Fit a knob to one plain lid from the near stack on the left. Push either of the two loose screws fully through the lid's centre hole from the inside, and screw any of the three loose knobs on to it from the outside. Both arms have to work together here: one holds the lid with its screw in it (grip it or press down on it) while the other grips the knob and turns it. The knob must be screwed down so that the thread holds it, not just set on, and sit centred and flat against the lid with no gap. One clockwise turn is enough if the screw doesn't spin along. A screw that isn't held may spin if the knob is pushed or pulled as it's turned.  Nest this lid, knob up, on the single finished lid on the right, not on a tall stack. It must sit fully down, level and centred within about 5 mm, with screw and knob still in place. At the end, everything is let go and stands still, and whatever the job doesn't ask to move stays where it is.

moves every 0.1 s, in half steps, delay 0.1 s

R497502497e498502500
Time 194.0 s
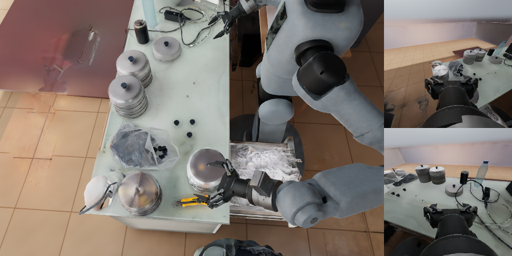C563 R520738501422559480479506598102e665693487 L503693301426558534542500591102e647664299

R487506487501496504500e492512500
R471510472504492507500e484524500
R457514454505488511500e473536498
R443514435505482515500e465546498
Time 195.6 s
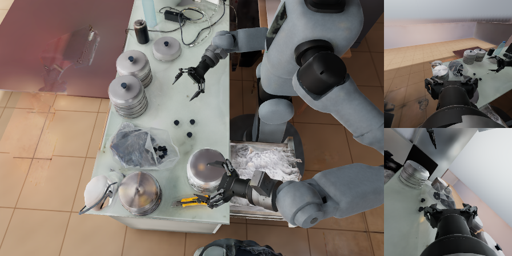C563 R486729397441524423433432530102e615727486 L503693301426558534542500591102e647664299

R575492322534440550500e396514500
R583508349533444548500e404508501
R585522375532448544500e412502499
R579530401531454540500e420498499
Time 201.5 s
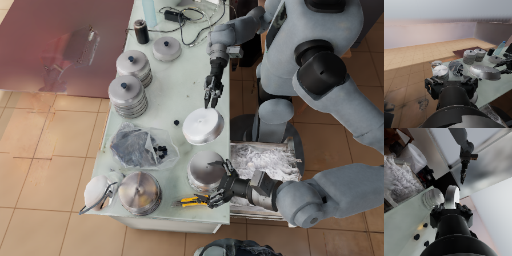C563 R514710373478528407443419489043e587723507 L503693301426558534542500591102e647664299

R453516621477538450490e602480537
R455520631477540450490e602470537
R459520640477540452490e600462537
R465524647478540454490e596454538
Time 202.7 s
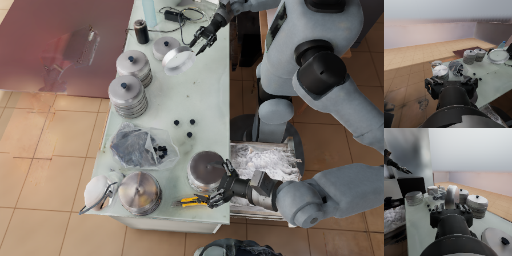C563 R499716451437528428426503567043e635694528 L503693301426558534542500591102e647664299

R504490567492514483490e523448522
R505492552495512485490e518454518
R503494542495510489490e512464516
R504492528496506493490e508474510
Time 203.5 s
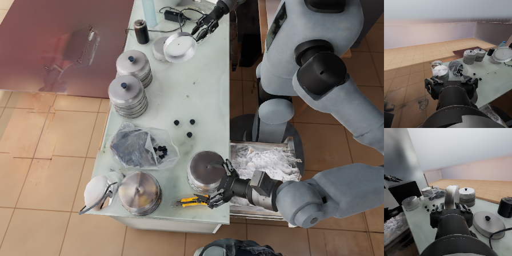C563 R500714466433533434436519575043e640682534 L503693301426558534542500591102e646664299

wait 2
L497500503e497498497
L483502508498504500500e489494488
L465506520495508503500e476488475
L450510532493510506500e466482465
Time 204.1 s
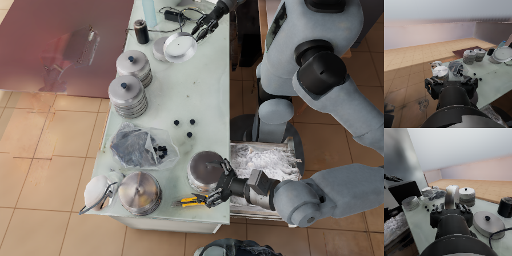C563 R500714466433533434436519575043e640682534 L501693302426558535543501590102e644663297

L438514546493514506500e453476455
L427518561492518508500e437470446
L418522575492518508500e422466441
L416528592493520508500e407464441
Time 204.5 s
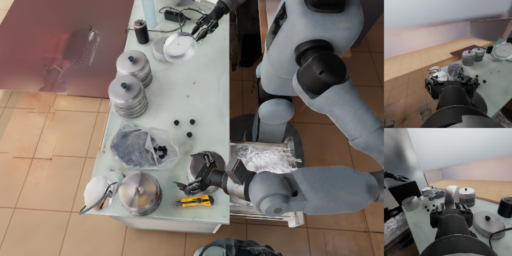C563 R500714466433533434436519575043e640682534 L487695312426555538552510585102e633658287

L416530611496522509500e393462444
L421538624498520511500e382462448
L430544638500520510500e370464457
L446552653504520507500e358468468
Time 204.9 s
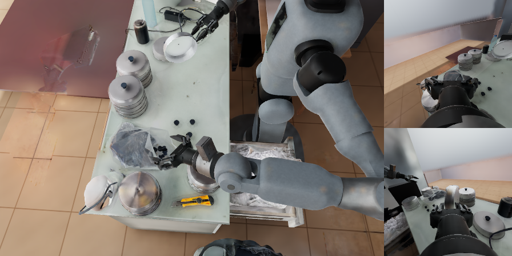C563 R500714466433533434436519575043e640682534 L468700335427550547562517577102e610651276

L459558660505518505500e350472480
L477566665507516503500e343476494
L495570665508514500500e340482509
L512576659509512496500e342490525
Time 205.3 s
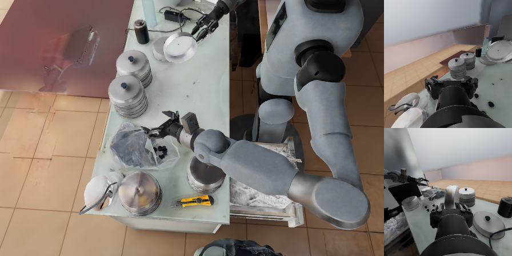C563 R500714466433533434436519575043e640682534 L459711367431545557569518570102e579645273

L529580649511510494500e343496541
L540584635508506492500e348500554
L553588619506502490500e359510566
L564590607506502489500e370516578
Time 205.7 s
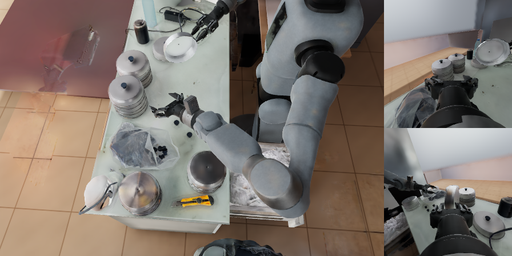C563 R500714466433533434436519575043e640682534 L464727397435542563573510568102e548645282

L574588592503500487500e382520585
L574586574501498487500e395522591
L576580559499498488500e410524592
L573576543497498486500e425524588
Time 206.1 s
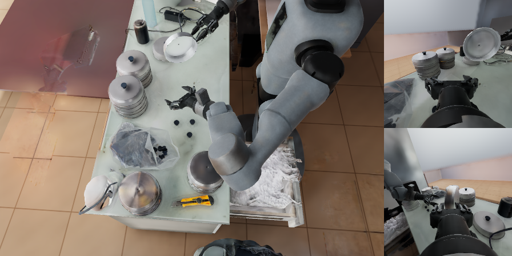C563 R500714466433533434436519575043e640682534 L477743415438545564572503569102e524649299

L567566532495498489500e439524585
L560556524494496491500e450522579
L552548515494496493500e462522568
L545536511497498495500e473516555
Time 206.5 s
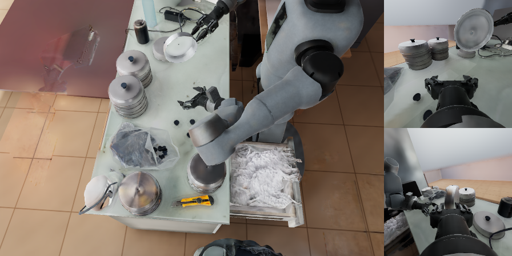C563 R500714466433533434436519575043e640682534 L490755421439551560570500571102e512653316

L531528503e482510539
L518518500497500497500e491506523
L506510499e496500509
hold
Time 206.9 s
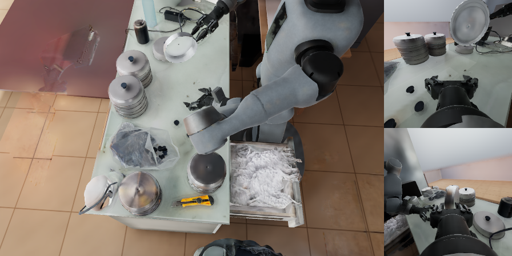C563 R500714466433533434436519575043e640682534 L495760422440554559570499572102e508655323

hold
hold
hold
L498504500500498500476
L497506503500496500476
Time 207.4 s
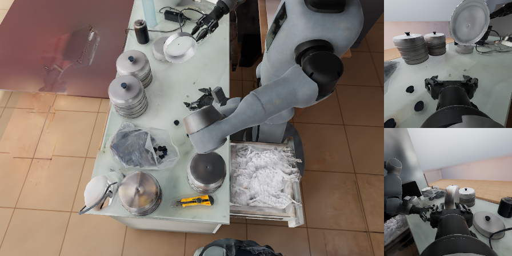C563 R500714466433533434436519575043e640682534 L495760422440554559570499572099e508656324

L497506505500494500482
L497504507502494500471e490504527
L497506505502494500474e488502529
L497506503500496500482
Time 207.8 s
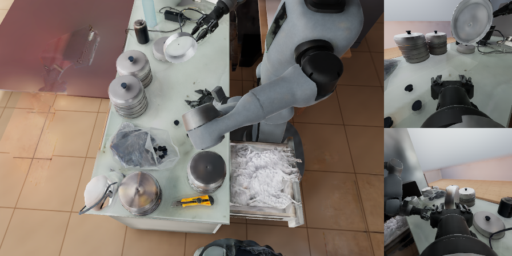C563 R500714466433533434436519575043e640682534 L495762423438554557567499574065e507657327

L494508501500496500471
L495508503500494500475
L495504505500494500482
L497504507502496500483
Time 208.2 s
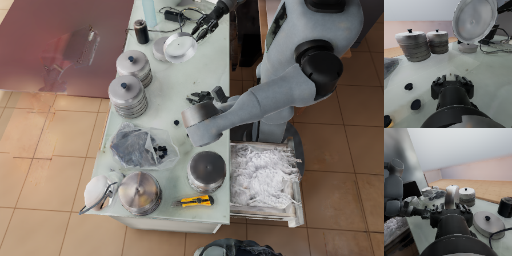C563 R500714466433533434436519575043e640682534 L494763423436555554565499576032e506659330

L497506505502496500487
L498506502500498500491e494502518
L498504502e494498518
L498504498
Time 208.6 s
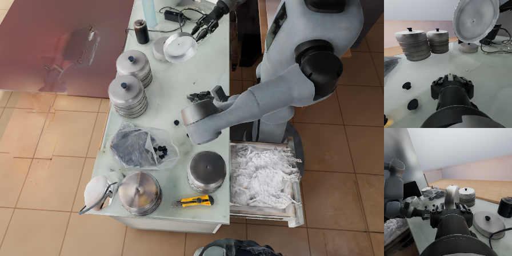C563 R500714466433533434436519575043e640682534 L494764424436555554563499577018e506660332

L498506498
L500506500
L500500500
hold
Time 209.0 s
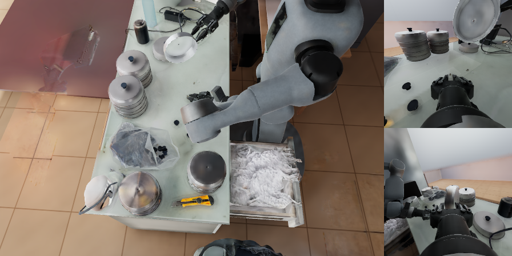C563 R500714466433533434436519575043e640682534 L493765424435554554563499577018e505660333

hold
hold
hold
L500500500500500500482
L500500500500500500482
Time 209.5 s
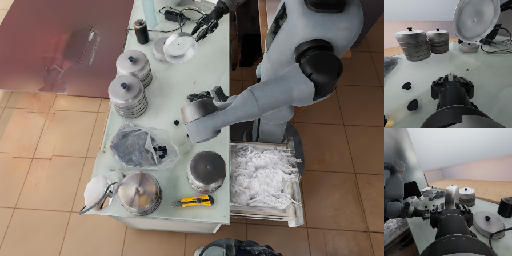C563 R500714466433533434436519575043e640682534 L494765424436554554563499577014e505660333

L500500500500500500490
L500500500500500500495
L500500500500500500495
L500500500500500500495
L499476504502500500495
L499452506503502497495
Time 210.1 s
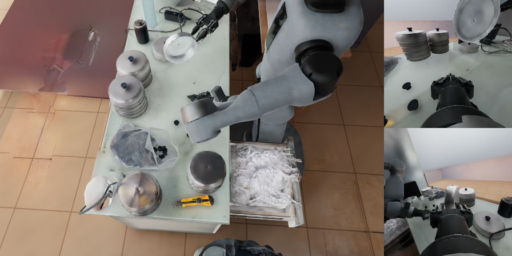C563 R500714466433533434436519575043e640682534 L494764424436555553563499577005e506658332

L498444519512506489495
L497450525518510482495
L490452529522510479495
L489450533526512478495
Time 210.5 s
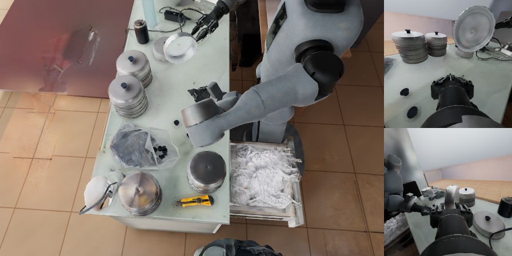C563 R500714466433533434436519575043e640682534 L494756427444556562566485573005e507650325

L487450536528512478495
L482454531525512476495
L482452531523512476495
L480450531524512478495
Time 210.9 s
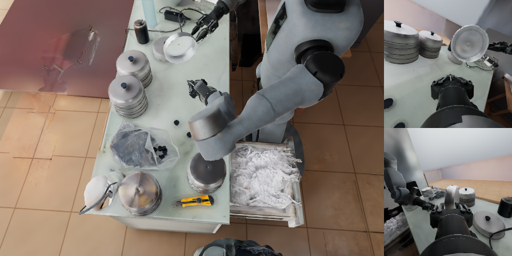C563 R500714466433533434436519575043e640682534 L493747435462552577568459561005e513644314

L483452532526512478495
L480456531525510476495
L482458531523510476495e492490512
L482460531522510479495e486488521
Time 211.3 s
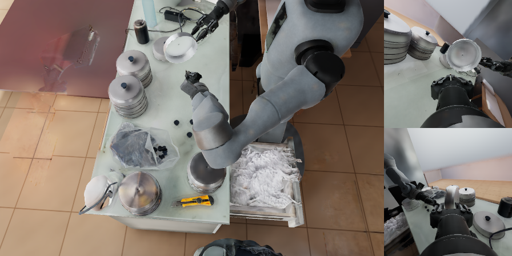C563 R500714466433533434436519575043e640682534 L492738442478542588562437546005e515643310

L482466529517510484495
L481472527513506487495
L484470530514506489495
L488470531513508487495e480496531
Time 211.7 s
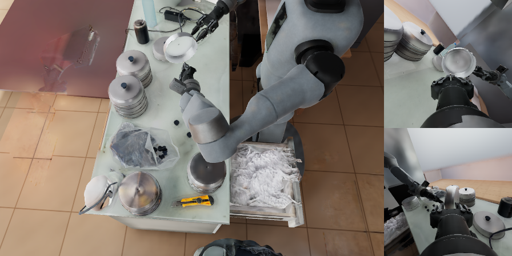C563 R500714466433533434436519575043e640682534 L490731448489532594556424533005e513643314

L479456552518510482495e472496549
L472442570523512476495
L473462545514506489495
L482490512
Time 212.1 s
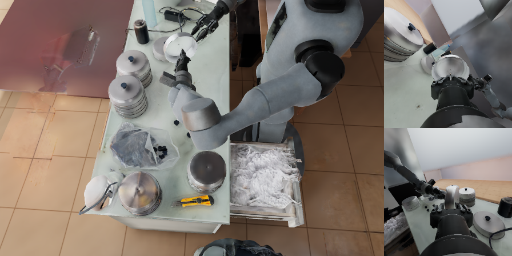C563 R500714466433533434436519575043e640682534 L487722459500520598546413518005e509644321

L496504499
hold
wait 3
L499502504
L498502509
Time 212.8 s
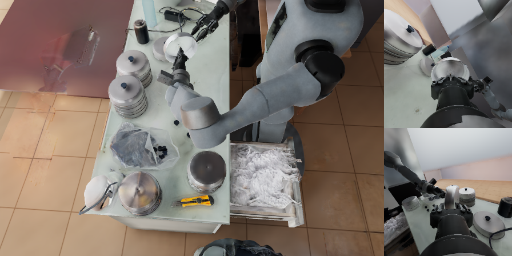C563 R500714466433533434436519575043e640682534 L486722460500520598546413518005e508644323

L496502509
L496500509e489484525
L496498509e488478529
L498500509
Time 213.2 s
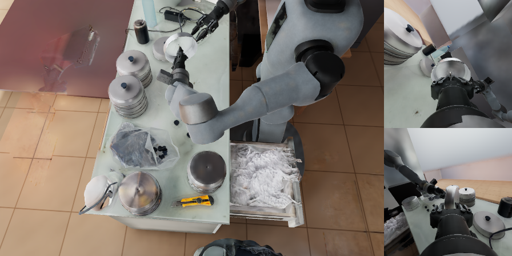C563 R500714466433533434436519575043e640682534 L485722462500520598546413518005e507643325

L493500508
L495498507
L495498507e492488520
L496498509e491486524
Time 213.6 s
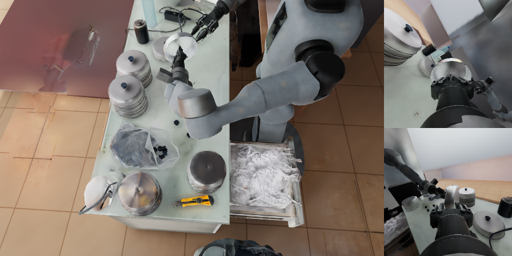C563 R500714466433533434436519575043e640682534 L484722463500520598546413518005e506642328

L496500509
L497500507
L498498509
L496498509
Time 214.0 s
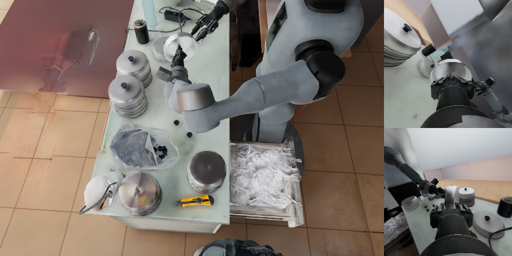C563 R499714466432533434436519575043e640682534 L484722465500520598547413518005e504640331

L496498511
L496498509
L500500500
R503498497 L500500500
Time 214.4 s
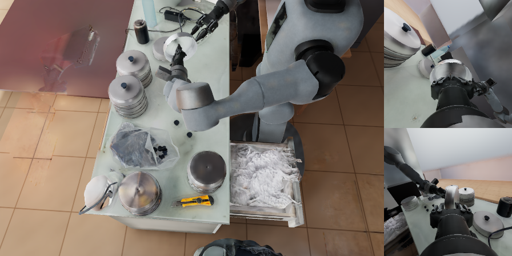C563 R499714467432534435437518575043e640682534 L484723466500520598547413518005e504640332

R503498497
R502498498
R502496498
R502498498
L498498498500500500535
L499500496500500500535
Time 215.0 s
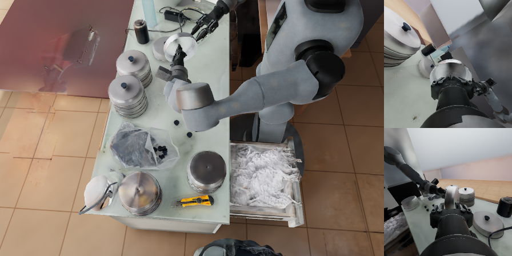C563 R500714467432534434436518575043e640682534 L484723466500520598546413518008e504640332

L506486480500504516528
L515468466501508534510
R497504505 L519448447500508539500
R495504507 L529442436500508537500e532428448
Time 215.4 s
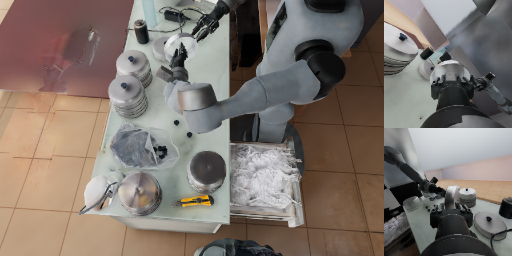C563 R500713465433533433435519574043e640682534 L484719460500520598561422516038e506636329

R495504507 L520460461500504520500
R497502505 L514488489
R499502504 L506500501
hold
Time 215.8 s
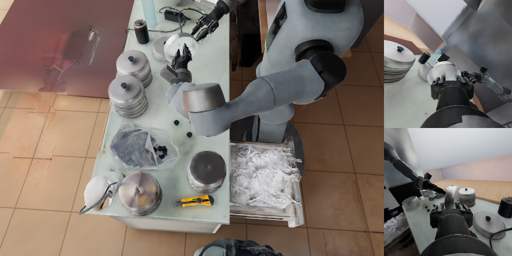C563 R500714466433533434436519574043e640682534 L487712454500520598570430515038e509628323

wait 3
L506502499498502500500e500498500
L522510499495508503500e500496502
L547522498489516505500e499492506
L566534494485524505500e498490509
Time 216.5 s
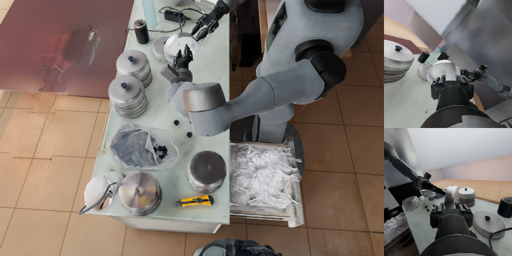C563 R500714466433533434436519575043e640682534 L490714454503523597572432514038e509627323

L581542486480532511500e498488511
L589554476474536514500e499484513
L592562463470540515500e497480515
L590572445467544517500e498480517
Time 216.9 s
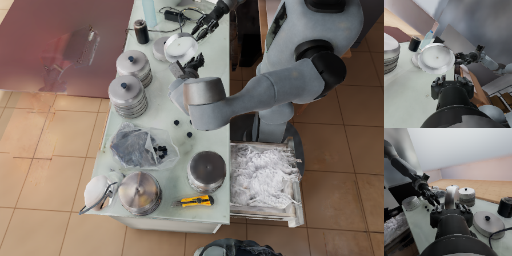C563 R500714466433533434436519575043e640682534 L507724450523540589580440506038e509624325

L578580428464544522500e500478516
L563582413463544527500e500476516
L544580400461546529500e500474518
L520576393460544533500e502474518
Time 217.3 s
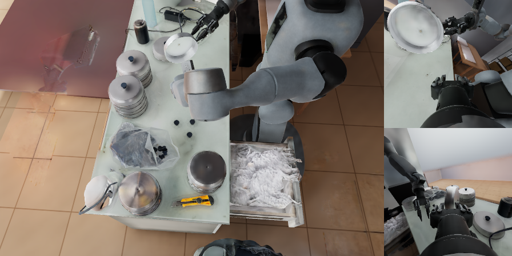C563 R500714466433533434436519575043e640682534 L521740434539566564589455492038e509620329

L496570388461542537500e502474518
L477560388461540537500e502476518
L458548394463536537500e502478518
L443534408469534537500e503478516
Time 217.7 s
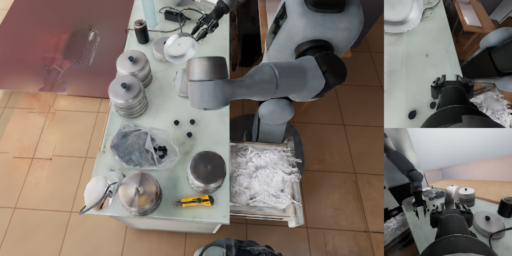C563 R500714466433533434436519575043e640682534 L519754411532590529593476474038e509615333

L435522418473530537500e503478514
L434512431475526534500e503480514
L437502446480524529500e503484512
L444498461485520524500e502486510
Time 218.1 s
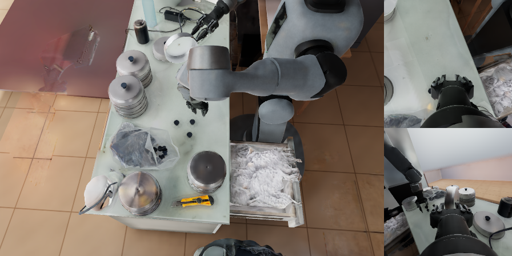C563 R500714466433533434436519575043e640682534 L505758396511599506590493457038e510611335

L457496473490512519500e503490505
L476498485494508511500e501494504
L492498493e500498502
hold
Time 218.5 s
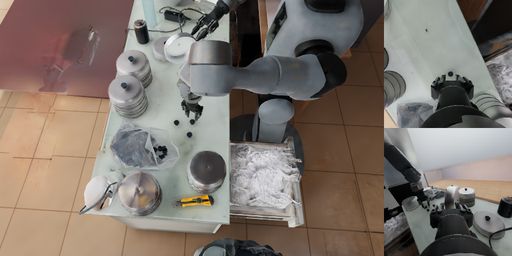C563 R500714466433533434436519575043e640682534 L498757391500600499586500449038e510609336

hold
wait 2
R500500500531484530490 L500500498500452500500
R500500500560470558490 L500500498500404500500
R502500498569466565490 L503502503502390500500e500510490
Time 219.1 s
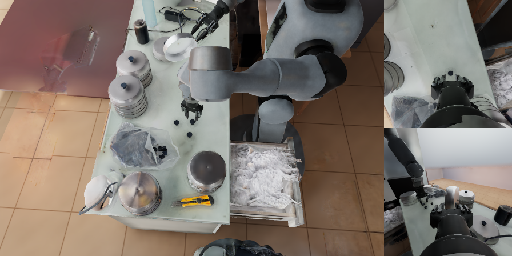C563 R499714466432533434429496571043e640680535 L498757390499600498596500472038e510611334

R502500498569466565490 L499500506500392500500e499480523
R501496496570466567490 L493506497498414500500e497482531
R501496496568466567490 L492516492498434500500
R501494494566466565490 L492520492498456502500
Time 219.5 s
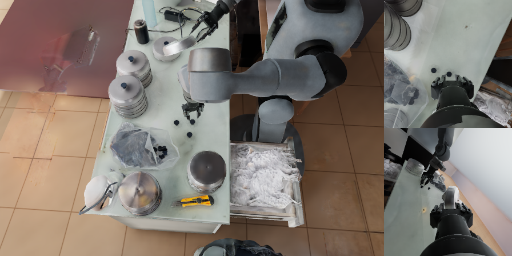C563 R499714467432535435434432532043e639677537 L498758389501600499593499536038e510611335

R499496496560470558490 L500520498500466500500e494490536
R499494496539480538490 L500514502500478500500e495476552
R499492496530484532490 L493508497498482502500
R499492496534482535490 L495510497500480500500
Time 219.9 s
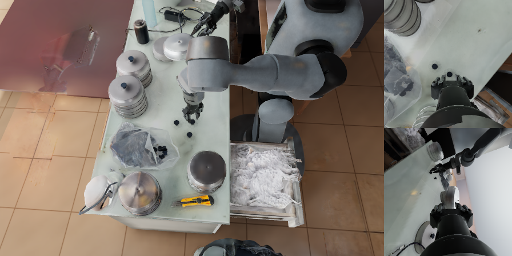C563 R499714467432535436462408489043e640679535 L499761388501600499583500556038e509610340

R499494496535482537490e499494504 L498512498500480500500e496498521
R499492494530484532490e497480513 L498510498500482500500e497494523
R503498493546476543490 L498508498498490502500
R501496496565468562490 L496508499
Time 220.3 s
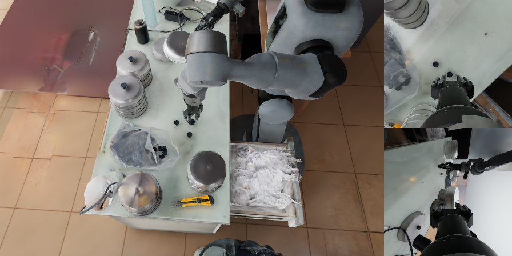C563 R499714467431535437491409460043e640678536 L499763387501600499575500566038e508609343

R499492496548486532490e496468517 L500506502
R501494496530508497490e489450533
R506494489527514484490
R503492487525516484490
